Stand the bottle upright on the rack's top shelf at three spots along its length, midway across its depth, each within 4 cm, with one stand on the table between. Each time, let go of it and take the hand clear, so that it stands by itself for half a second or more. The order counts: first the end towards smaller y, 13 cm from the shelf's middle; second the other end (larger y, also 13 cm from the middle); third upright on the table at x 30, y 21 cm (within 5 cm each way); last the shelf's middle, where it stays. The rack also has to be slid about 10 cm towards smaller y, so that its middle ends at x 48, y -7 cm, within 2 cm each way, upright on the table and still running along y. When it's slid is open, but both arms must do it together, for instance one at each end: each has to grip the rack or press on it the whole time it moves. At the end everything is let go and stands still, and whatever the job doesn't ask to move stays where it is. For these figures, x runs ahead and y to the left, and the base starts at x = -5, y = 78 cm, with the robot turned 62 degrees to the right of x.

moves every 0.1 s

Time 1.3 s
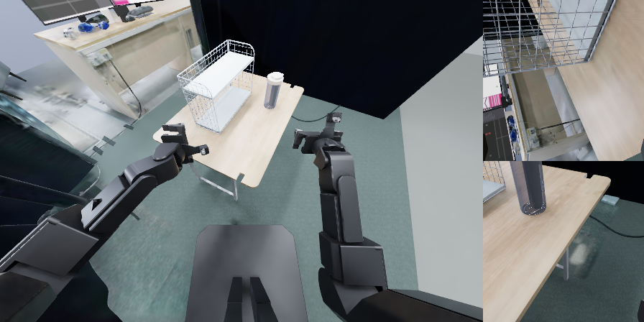C559 R560594339499534594600502500099e572608223 L444599336497539592500592460099e390581237

R502500498 L501496501498502503500 B500500498
R503499496501499500500 L502491503496505505500
R504500492502498500500 L503478507495508508500
R508501488 L504471509494510511500
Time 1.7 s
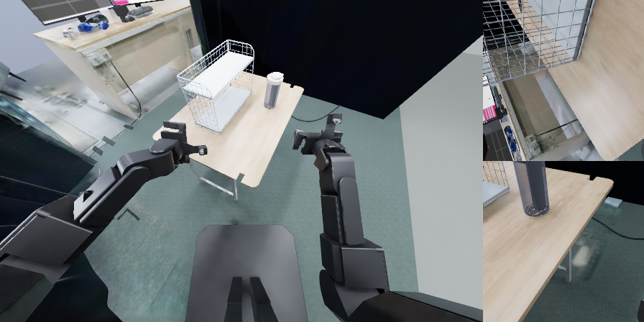C559 R560594338498533594600503501099e573607221 L443598336498550587488586451099e388577242

R513500485502499499500 L507468509495511510500
R512497485504498500500 L506471508494511510500
R514498482504497499500 L505474507493511511500
R515499481503497499500 L505473509494510511500
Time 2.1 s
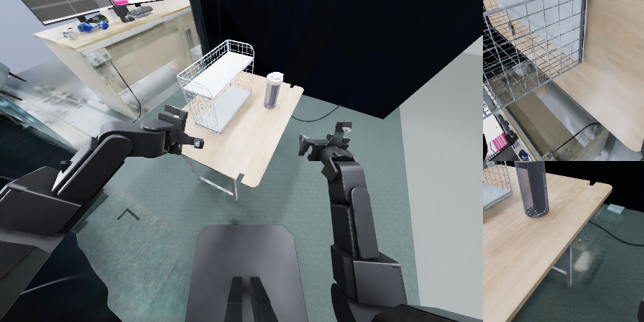C559 R564594333494529596600503505099e577605214 L445588338502561579466575444099e386569255

R516498481503498499500 L505474508494510511500
R515497482504498499500 L504476509493510511500
R514497482503497499500 L504477510492509510500
R515499481503498499500 L503479512492508510500e501463536
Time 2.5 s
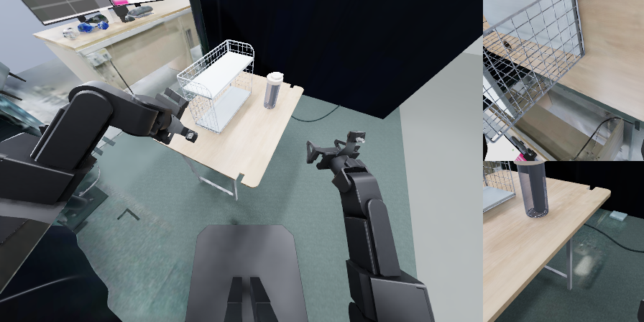C559 R569593326491524597600503509099e583602205 L446579339503570571445561442099e386559267

R515497482504498499500 L507480512491509510500e501456536
R513499481503497499500 L499480510491509513500
R514498482503497499500 L495480512492507512500
R514497482503497499500 L500482510490508512500e503441527
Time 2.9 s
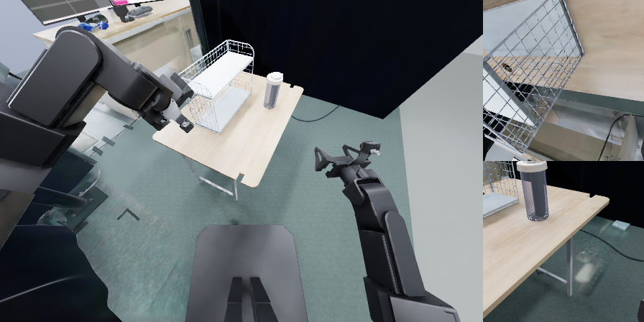C559 R573593320487518597599502513099e588598197 L448571341501580560428542445099e387541280

R514497482503498499500 L500480511491508512500e504426526
R514498482503498499500 L496477511492507513500
R512498483503497499500 L492479510492507515500
R511499486502498499500 L497483509492507513500e517432513
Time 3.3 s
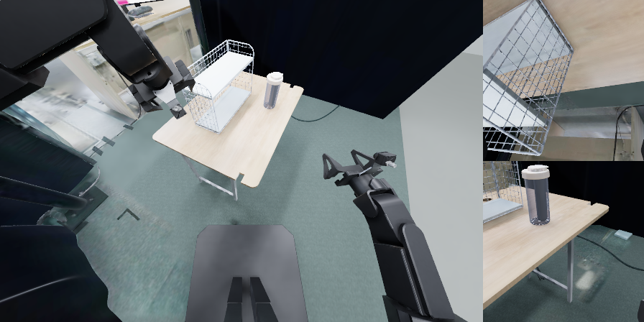C559 R578592314484513598599501516099e592593190 L448563343494587548416522451099e390515288

R509500491 L501485507496505508500
R505501493500499500500 L502489506497504507500
R504499494 L502495503495504506500
R506501494500499500500 L503490506497505507500
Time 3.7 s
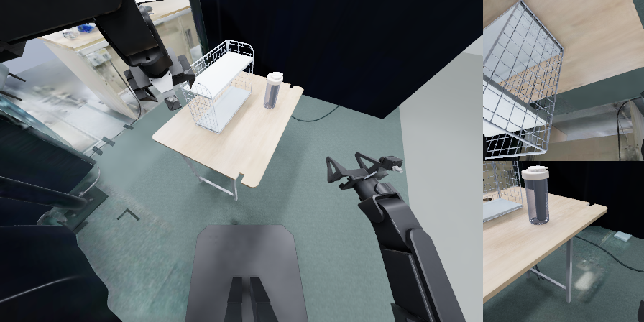C559 R579592311483512598599501517099e594591187 L447560344489590543411510455099e395500290

R505500495 L504486506498504505500e518458502
R505501496500499500500 L503493503498503504500e516463500
R504501496 L500493503498502505500
R505502496500499499500 L500494505497503505500
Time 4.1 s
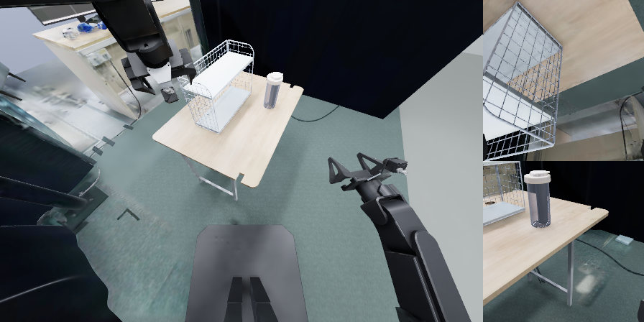C559 R580591310482510598598500518099e595590186 L448557345486591539409504459099e400488290

R505502495 L502492506498503505500e521467500
R506504496 L502491506500502504500e519469498
R504504497 L499493505
R503503499 L498499504
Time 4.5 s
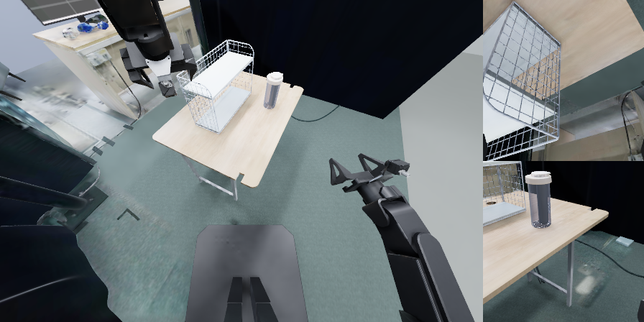C559 R580591309481510598598500519099e595589185 L449554345484591539407500462099e405479290

R504503499 L499500503
R503503499 L500500504
R504503499 L500500503
R503503499 L500500503
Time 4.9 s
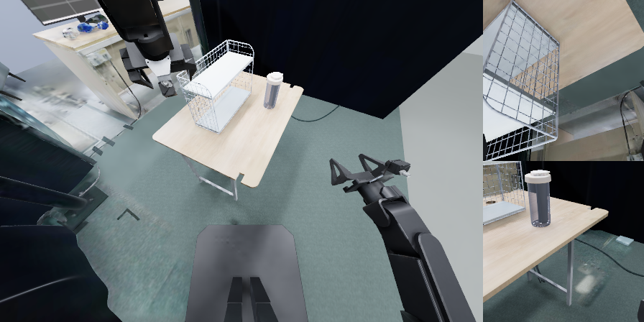C559 R581591309481511598598500519099e596589185 L448554346484591539408500462099e405479290

R502502499
hold
hold
B503495505
B505491510
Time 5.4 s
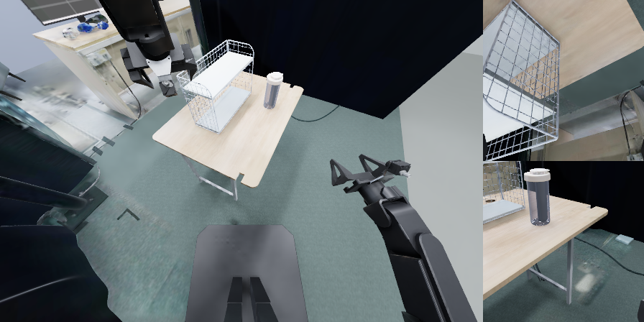C559 R581592309481511598598500519099e596589185 L448554346483591539408500462099e405479290

B508487514
B510483516
B511482516
B511482517
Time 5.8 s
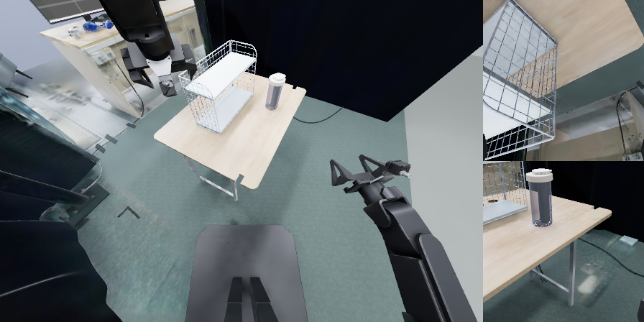C560 R584593307482511598598500518099e598590183 L452555345484591539407499462099e408480289

B510482517
B510482517
B510482517
B510482516
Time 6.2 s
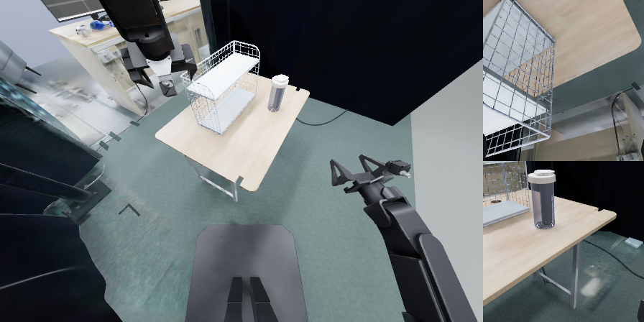C560 R583591307482511598598500518099e596588183 L450553346484591539407500463099e406478290

B511482516
B511482516
B511482517
B510482517
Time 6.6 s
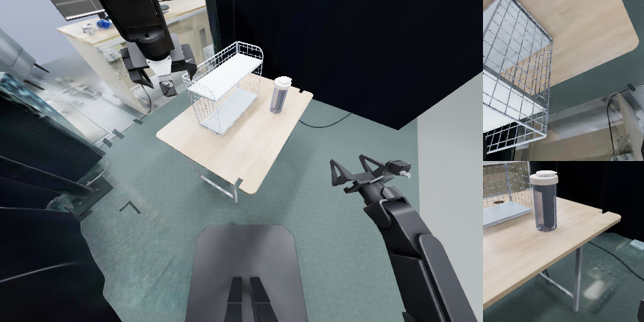C560 R582589310482511598598500518099e596586186 L449551348484591539407500462099e405476292

B510482517
B510482517
B510482516
B510482517
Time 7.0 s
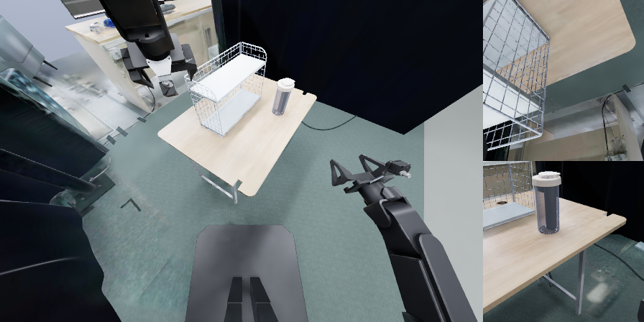C560 R584592308482511598598500518099e597589184 L451554347484591539407500463099e407479291

B510482516
B510482517
B511482517
B511482517
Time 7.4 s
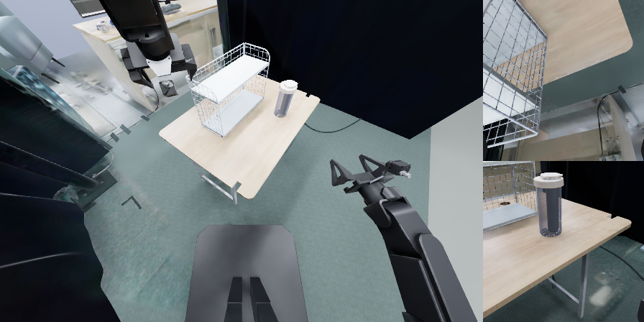C560 R584592307483511598599500517099e596589182 L452554346484591539407500464099e408479291

B511482517
B510481517
B510481516
B510481516
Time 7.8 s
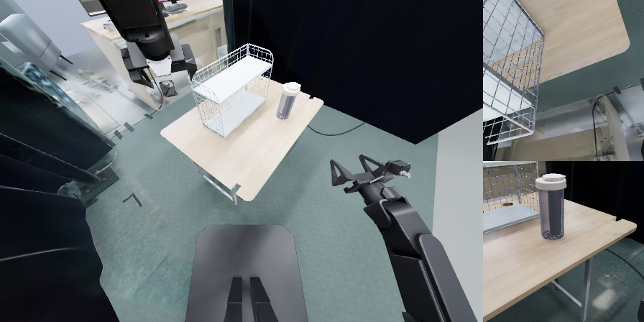C560 R581592308482511598598500518099e595589184 L448555346484591539407500462099e405480291

B510482517
B510482517
B510482517
B510482517
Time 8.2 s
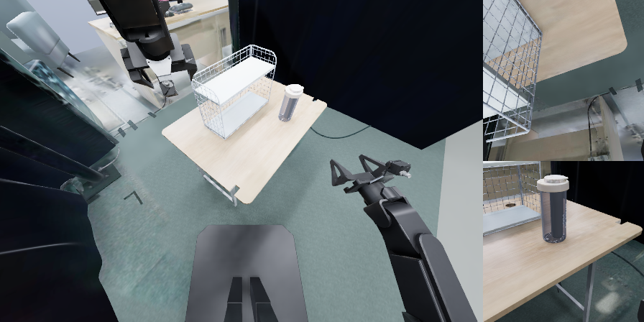C560 R583595308482511598598500518099e597592184 L451558346484591539407499462099e407483291

B510482517
B510482516
B510482516
B510482517
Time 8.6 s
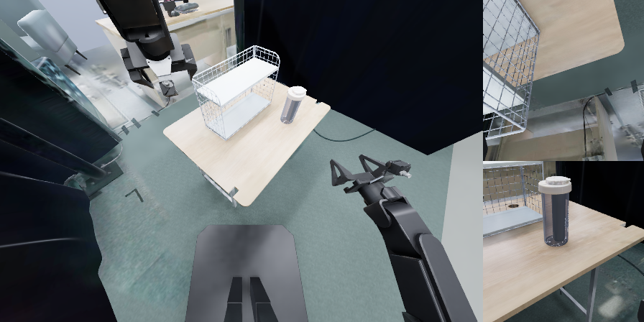C559 R583588306482511598598500519099e597585182 L450550344483591539408499462099e407475288

B510482517
B510482517
B510482517
B510482516
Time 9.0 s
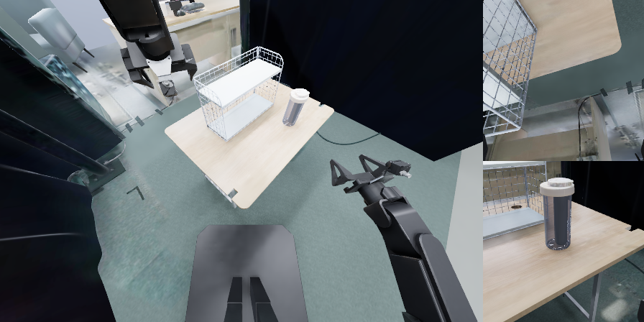C560 R583592307482511598598500518099e597589182 L450554345484591539407499463099e407479289

B510482516
B510482516
B510481517
B510481517
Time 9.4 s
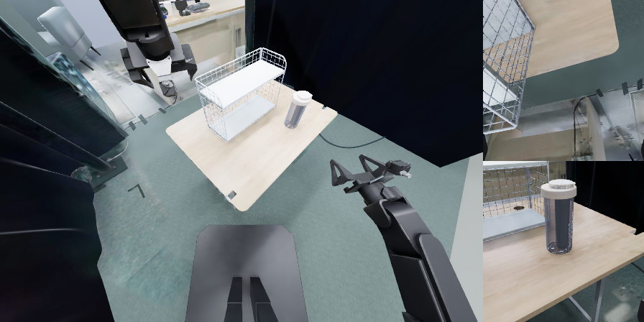C560 R583592307482511598598500518099e597589183 L450554345484591539407499462099e407479289

B510481517
B510482517
B510482517
B510482516
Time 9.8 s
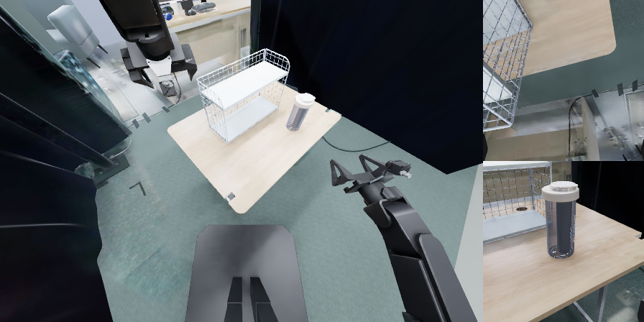C560 R583591307482511598598500519099e598588183 L450553344483591539408499462099e407478288

B510482517
B510482517
B510482517
B510482517
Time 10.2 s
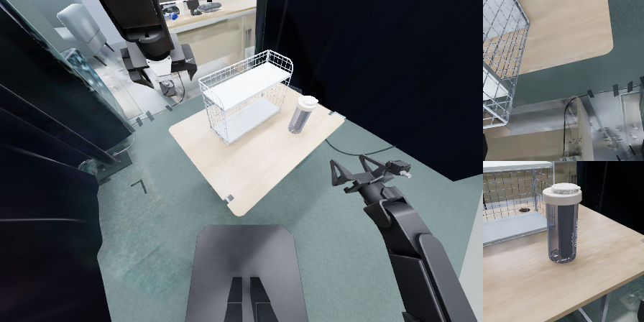C560 R583594306482511598598500518099e597590182 L451556344484591539407499462099e407481289

B510482516
B510482516
B510481517
B510481517
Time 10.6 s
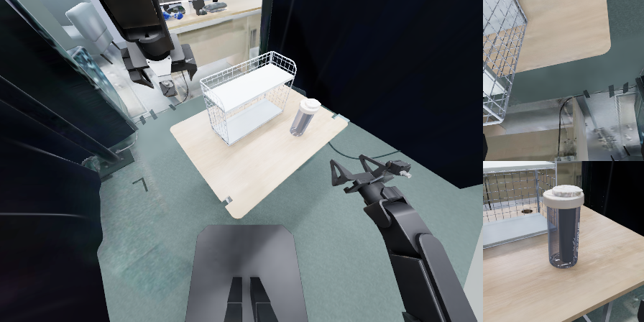C560 R586592305483511598599500517099e598589181 L454555345484591539407499463099e410480289

B510481517
B510482517
B510482516
B510482517
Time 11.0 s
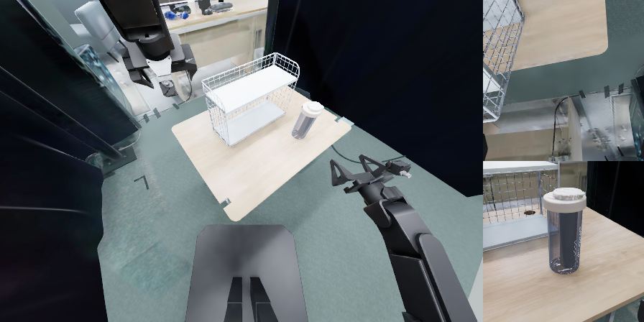C560 R582593307482511598598500518099e596589182 L449555345484591539407499462099e405480289

B510482516
B510482517
B510482517
B509482517
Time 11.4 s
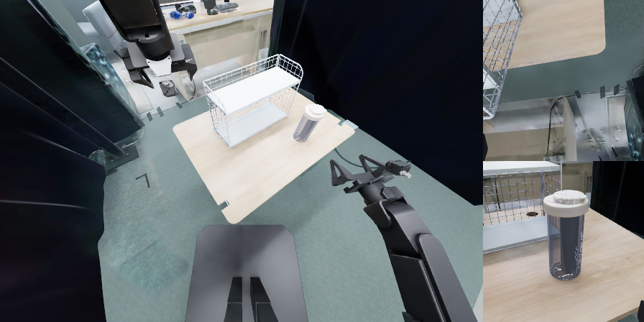C560 R586591308481511598598500519099e600587184 L453553346483591539408499462099e409478289

B509482517
B509482517
B510482516
B510481516
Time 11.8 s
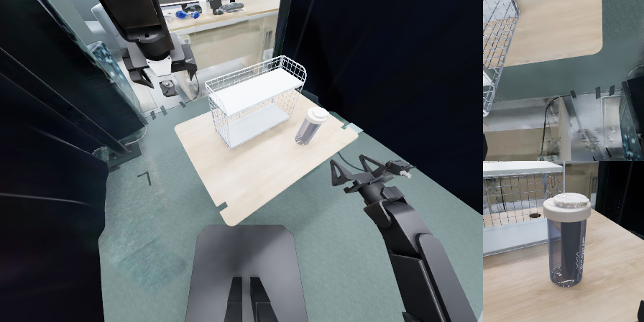C560 R584591309481511597598500519099e600588185 L451554345483591539408499461099e408479289

B510481516
B510481517
B510482517
B510482517
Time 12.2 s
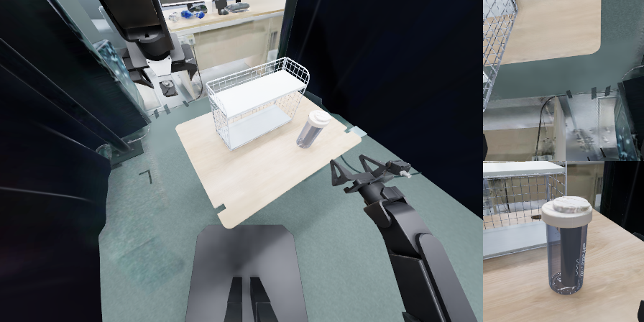C560 R584595307483511598599500517099e597591182 L452557346484591539407499463099e408482291

B509482517
B509482517
B509482517
B509482516
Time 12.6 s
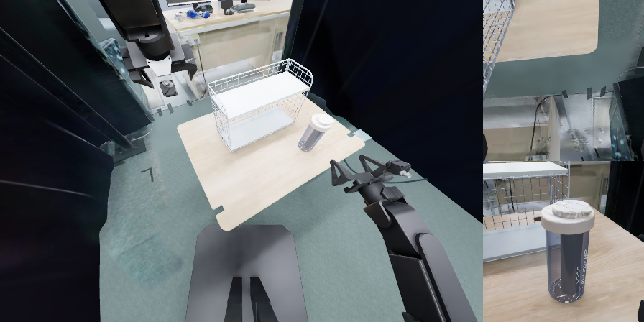C560 R582589312481511597598500520099e598585188 L448551348483591539408499461099e406476291

B510482516
B510482516
B510482517
B510481517
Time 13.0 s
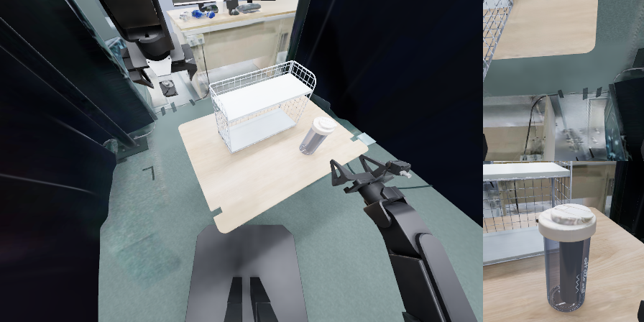C560 R584590306483511598598500517099e597587181 L452552345484591539407499463099e408477289

B509481517
B509481517
B509482517
B509482516
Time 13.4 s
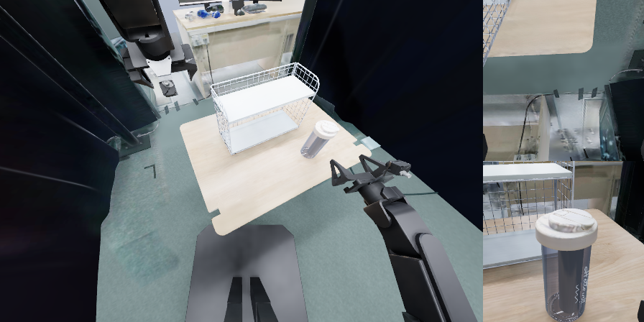C560 R585594307483511598598500518099e598591183 L453557346484591539407499463099e409482291

B510482517
B510482517
B510482517
B509482517
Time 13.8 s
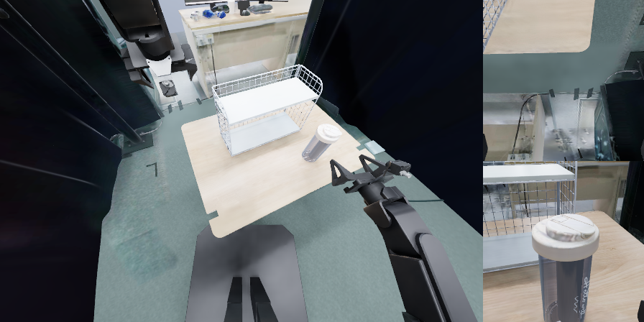C560 R583592308482511598598500518099e597589183 L451555346484591539407499463099e407480291

B507486512
B504490507
B502494503
hold
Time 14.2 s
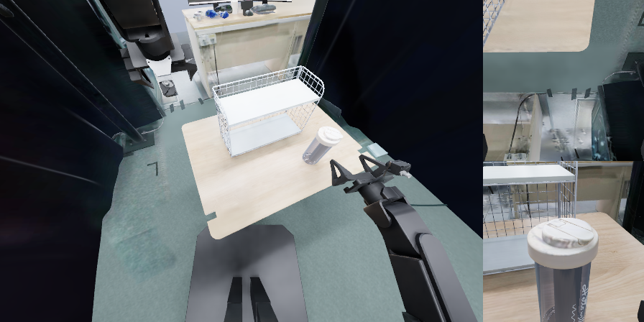C560 R582593309483511598599500517099e595590185 L450555348484591539407499463099e406481293

hold
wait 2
R498509511
R496518521
R495525530
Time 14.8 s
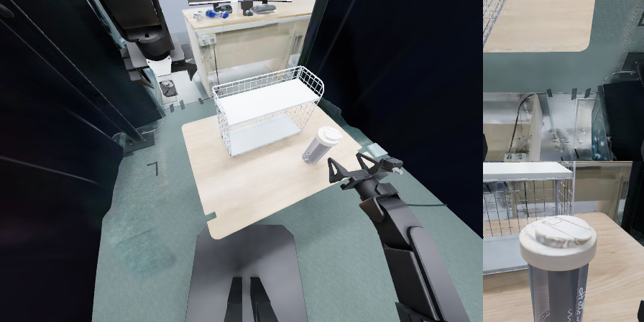C560 R583596314483511598599498517099e595592189 L450555348484591539407499463099e406481293

R494527530
R494525524500500502500
R493524526
R492524530
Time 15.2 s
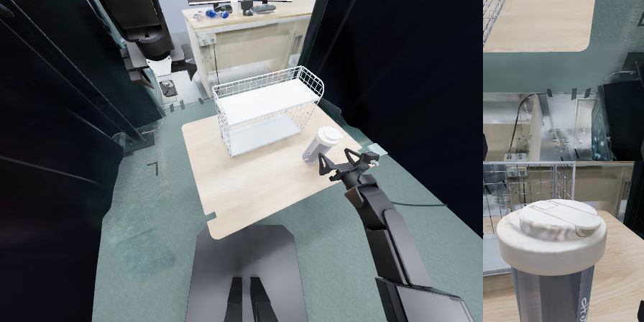C560 R582604324483510598599498517099e594597199 L450555348484591539407499463099e406481293

R492517525
R492513523
R491513525
R490510529
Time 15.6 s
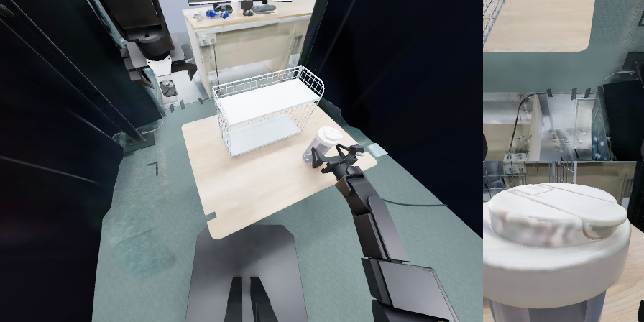C560 R580609334483510598599499517099e593600209 L450555348484591539407499463099e406481293

R490505528
R493505515499500501460
R494505506499500501460
R494504500499500501468
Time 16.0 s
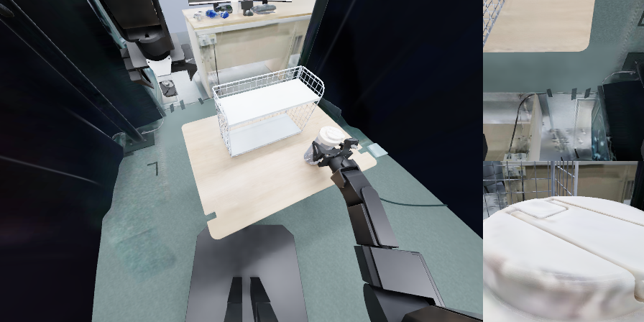C560 R579609339483509598599499517067e592602215 L450555348484591539407499463099e406481293

R495504500499500501485
R494504500500500501486
R494504500500500501486
R495493499
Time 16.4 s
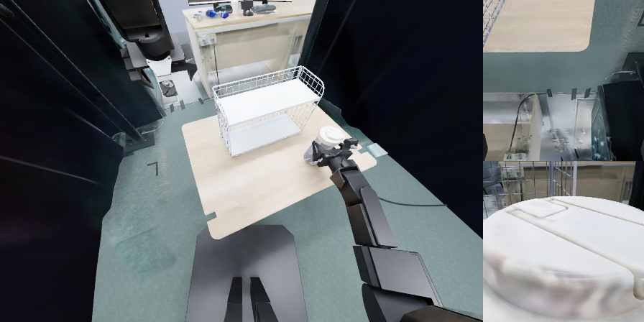C560 R579609339484510598599499516067e592602215 L450555348484591539407499463099e406481293

R496480497
R497462497
R498447497503499500490
R498434501506499499490
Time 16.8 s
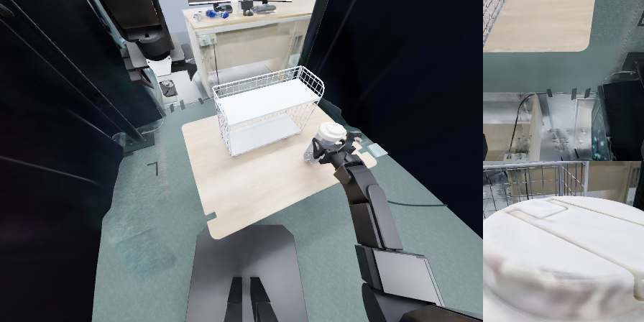C560 R576601338482516597598503518067e592602216 L450555348484591539407499463099e406481293

R499428504507499499490
R499423509507499499490
R500419510508499497490
R498422508508499498490
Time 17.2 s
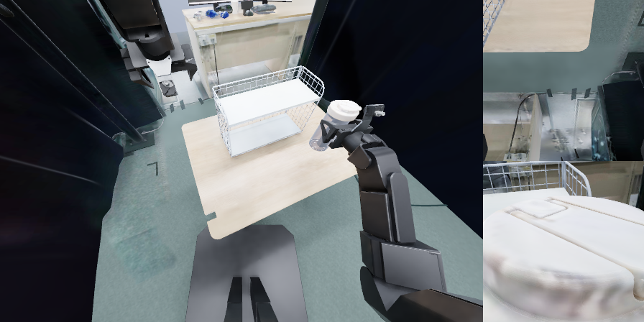C560 R575580341481517597598503519067e594601224 L450555348484591539407499463099e406481293

R497425507508499498490
R497426506508499498490
R497426506507499498490
R496436504507498498490
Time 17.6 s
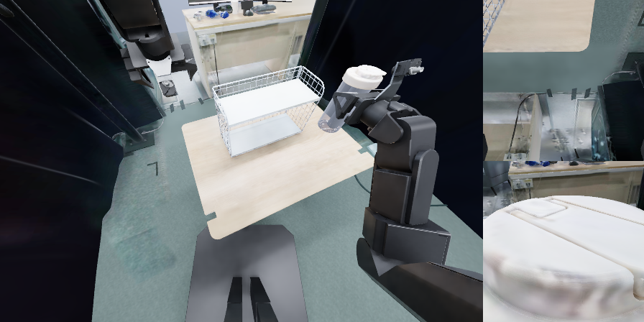C560 R574561344481516597598503519067e596600236 L450555348484591539407499463099e406481293

R496446502507498498490
R498470499504499499490
R498481497505499499490
R500489496504500499490
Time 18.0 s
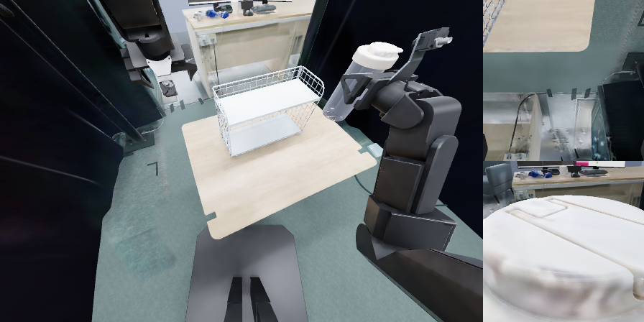C560 R573550346480513597598502520067e597598244 L450555348484591539407499463099e406481293

R500490496503500499490
R500490496503499499490
R499490496503499498490
R501492497
